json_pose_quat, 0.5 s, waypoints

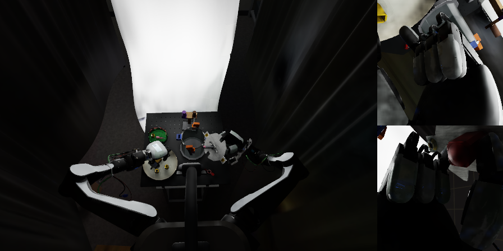R 351 -138 212, -36 77 54, -91 -42 -1, 26, tips 40 97 69, 43 48 76, 23 76 1, 39 72 -12, 53 71 -25. L 342 153 65, -38 -42 -82, 68 -73 6, 28, tips 33 -100 76, 36 -50 82, 15 -76 10, 30 -76 -4, 44 -76 -15. Camera -127 35 1157, 54 -3 -84, -4 -100 1
{"right": {"position": [0.351, -0.138, 0.212], "rotation": [0.474, -0.408, 0.257, 0.737], "gripper": 0.026, "thumb": [0.040, 0.097, 0.069], "index": [0.043, 0.048, 0.076], "middle": [0.023, 0.076, 0.001], "ring": [0.039, 0.072, -0.012], "little": [0.053, 0.071, -0.025]}, "left": {"position": [0.342, 0.153, 0.065], "rotation": [0.136, 0.893, 0.339, -0.264], "gripper": 0.028, "thumb": [0.033, -0.100, 0.076], "index": [0.036, -0.050, 0.082], "middle": [0.015, -0.076, 0.010], "ring": [0.030, -0.076, -0.004], "little": [0.044, -0.076, -0.015]}}

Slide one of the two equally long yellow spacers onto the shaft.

{"right": {"position": [0.352, -0.138, 0.212], "gripper": 0.000, "thumb": [0.040, 0.097, 0.068]}, "left": {"position": [0.338, 0.138, 0.061], "rotation": [0.125, 0.871, 0.389, -0.274], "gripper": 0.035, "ring": [0.031, -0.076, -0.004]}}
